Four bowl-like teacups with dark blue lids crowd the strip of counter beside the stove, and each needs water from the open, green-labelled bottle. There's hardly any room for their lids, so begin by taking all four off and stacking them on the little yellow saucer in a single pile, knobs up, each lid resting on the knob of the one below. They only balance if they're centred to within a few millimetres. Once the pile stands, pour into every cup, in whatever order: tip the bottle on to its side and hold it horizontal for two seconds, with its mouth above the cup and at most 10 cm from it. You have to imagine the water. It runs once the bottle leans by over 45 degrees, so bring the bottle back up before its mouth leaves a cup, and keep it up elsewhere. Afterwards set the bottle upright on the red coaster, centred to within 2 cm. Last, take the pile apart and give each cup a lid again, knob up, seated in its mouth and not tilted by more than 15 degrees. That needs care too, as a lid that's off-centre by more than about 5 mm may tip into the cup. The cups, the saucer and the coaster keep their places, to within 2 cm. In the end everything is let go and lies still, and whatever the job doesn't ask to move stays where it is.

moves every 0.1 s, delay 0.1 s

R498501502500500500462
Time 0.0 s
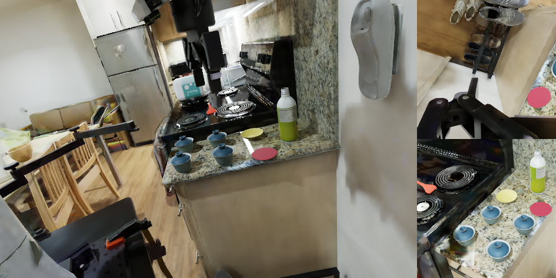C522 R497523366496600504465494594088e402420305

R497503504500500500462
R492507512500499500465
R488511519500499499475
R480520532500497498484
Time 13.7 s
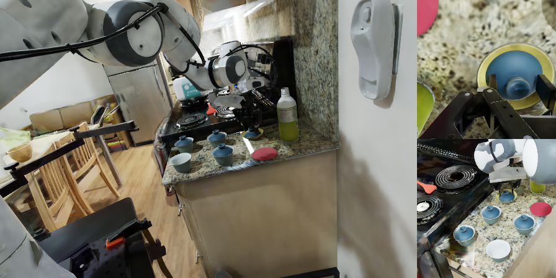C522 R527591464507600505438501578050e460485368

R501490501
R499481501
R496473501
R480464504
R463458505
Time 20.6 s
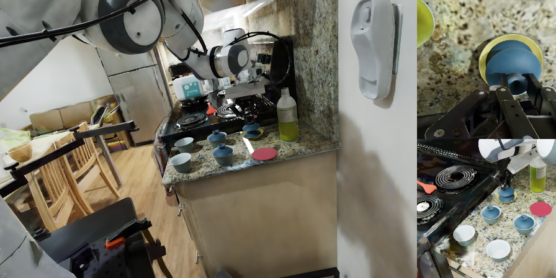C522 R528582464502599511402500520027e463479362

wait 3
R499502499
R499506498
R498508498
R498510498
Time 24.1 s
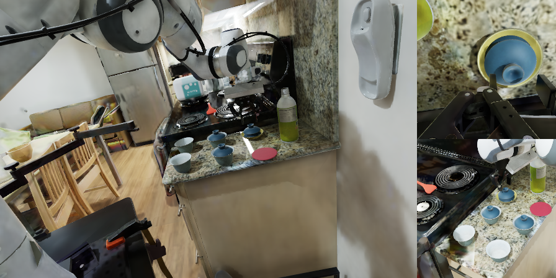C522 R525579467504599513402501519050e461475362

R431457501498501502500
R425466487498502502500
R424475474
R434500465
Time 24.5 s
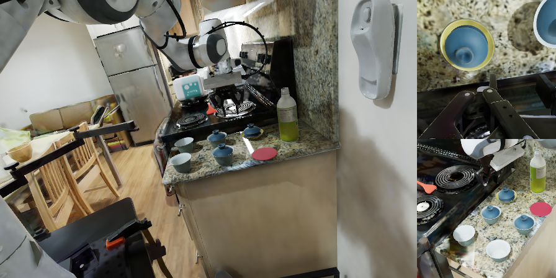C522 R506568469503599512402501519050e455463361

R444521461
R462533467
R477537476
R489529486
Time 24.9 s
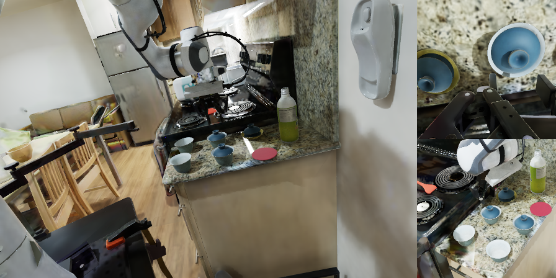C522 R492576459502599511402499519050e451454357

R496520494
R498511501
R499507505
R500504506
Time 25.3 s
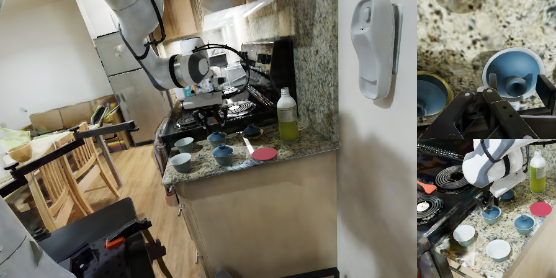C522 R491581456501599510402499520050e451454357

R500503507
R500503507
R500503507
R500503506
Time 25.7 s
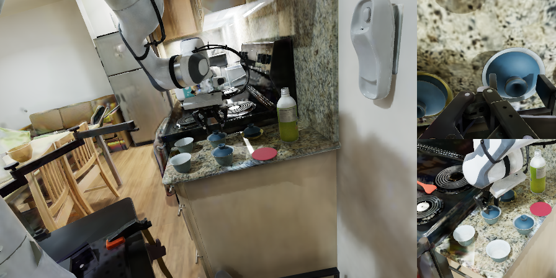C522 R491581457502599511402500520050e451454357

R500502505
R501501504
R502500504
R503499503
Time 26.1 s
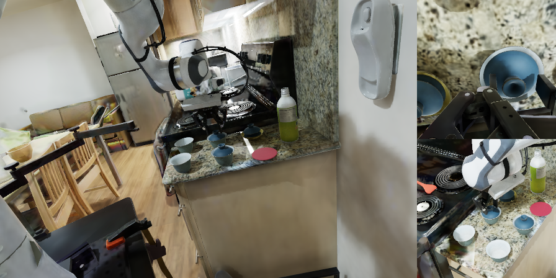C522 R491582457502599511402500521050e451455358

R502500502
hold
hold
hold
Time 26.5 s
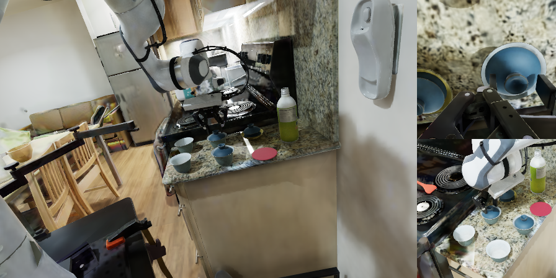C522 R491582458502599511402500521050e451455358

hold
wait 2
R500499499499499500460
R500499499499499500460
R500499499499500500460
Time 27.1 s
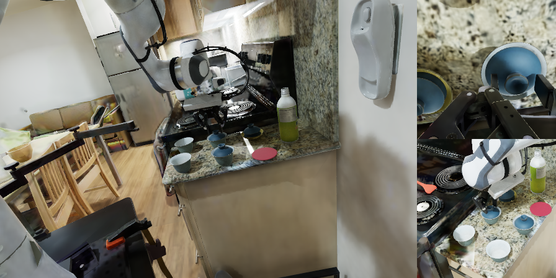C522 R492582458503599511402500521038e452455358

R500499498499500500463
R500500498499500500472
R500500499500500500473
R500497499500500500473
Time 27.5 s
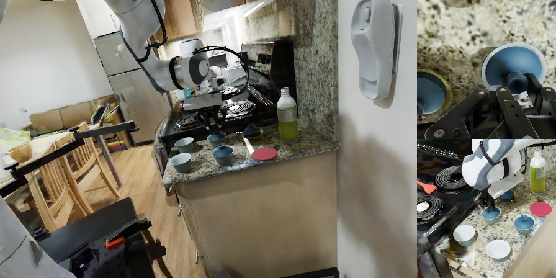C522 R492582458502599511402500521027e451455358

R500494499500500500473
R504486500
R508478500
R526473503
R542471505
R560474507
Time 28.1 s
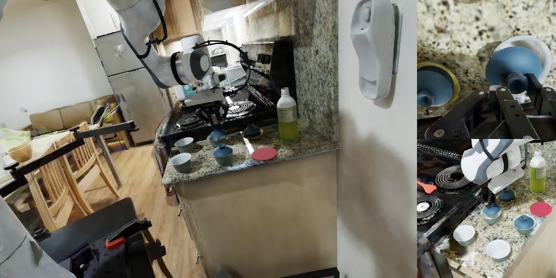C522 R497576459504599510402502521027e452456358

R572481511
R574496515502499503490
R572509519502499503490
R554522519502499504490
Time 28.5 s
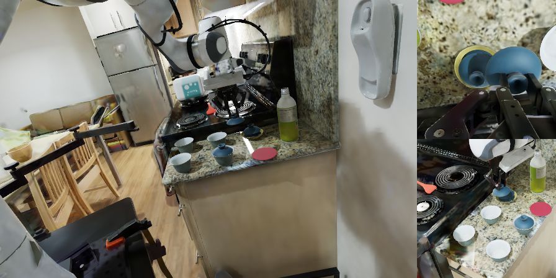C522 R518570460505600508402503521027e457462358

R538530519503499503490
R520526516503499503490
R510518514503499503490
R504508511502499502490
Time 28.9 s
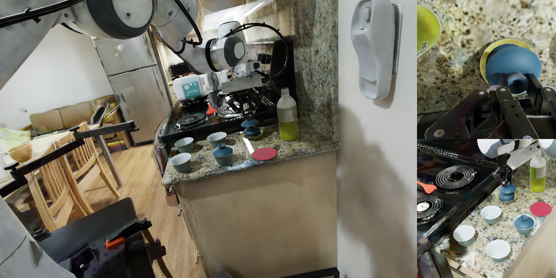C522 R527578462504600509402502521027e461473361

R502500509
R501497508
R500497506
R500499504
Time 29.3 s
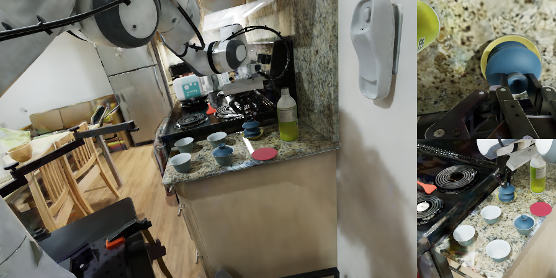C522 R528578463504600509402502521027e462476362

R500500503
R500501502
hold
hold
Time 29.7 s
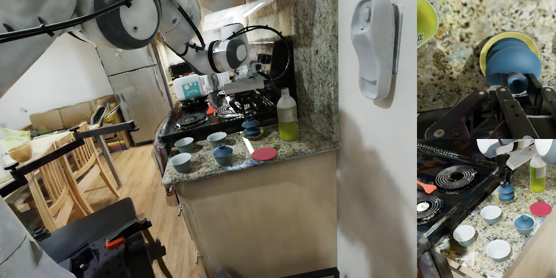C522 R528578464502599510402500520027e462477363

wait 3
R500503500
R500506500
R500509501
R501510501
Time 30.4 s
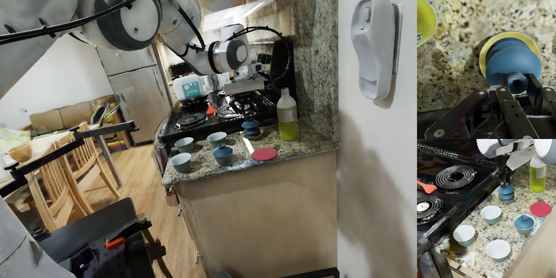C522 R527579464502599510402500520027e462478363

R501508502
R502506502
R502503502
R502501502
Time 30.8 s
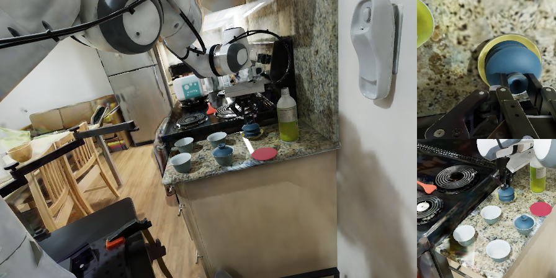C522 R527581464502600510402500520027e462479363

R502501502
R501501502
R501501501
R501501501
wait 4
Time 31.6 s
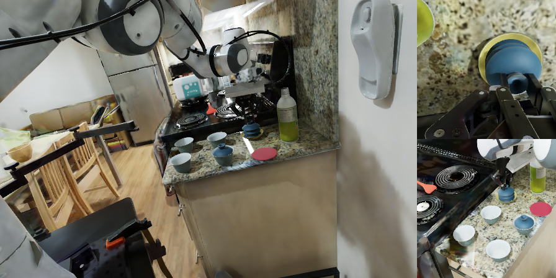C522 R528581465502599510402500520027e462479363

R501499500
R501498500
R500499500
R500500500
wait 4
R500500500500500500523
R500500500500500500523
